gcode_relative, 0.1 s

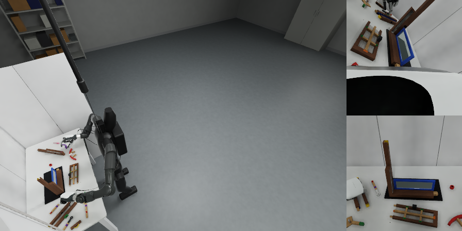R 404 -259 164, 53 81 -26, 67 -21 71, 43, tips -61 121 175, -55 186 167, -41 122 106, -58 127 97, -85 124 93. L 502 307 64, 51 18 -84, 50 -86 12, 36, tips -5 124 187, -6 180 181, 5 124 115, 24 130 113, 45 130 116. Camera -29 1224 1692, -37 -59 -72, -84 53 0

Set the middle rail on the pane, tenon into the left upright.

T1 G91 G1 X0.2 Y0.9 Z0.5 A-0.3 B-0.1 C0.2 S49.9
T2 G91 G1 X1.2 Y4.0 Z-0.6 A0.8 B0.1 C0.0 S33.3
